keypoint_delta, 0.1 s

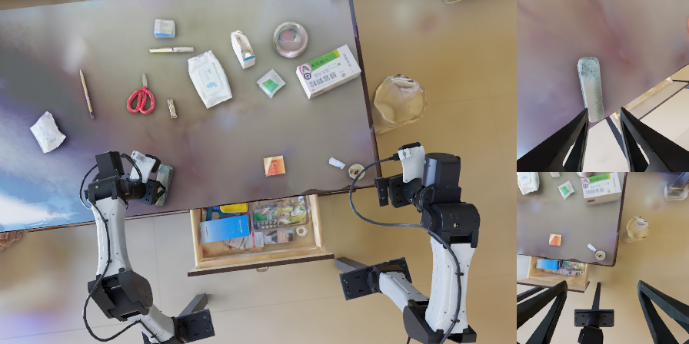R 333 929 114, -11 90 43, 97 0 26, 98. L -303 1147 109, 33 93 15, 92 -27 -30, 43. Camera 1233, 0 99 13, 100 0 0

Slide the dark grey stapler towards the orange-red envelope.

L528496505445529503430497501
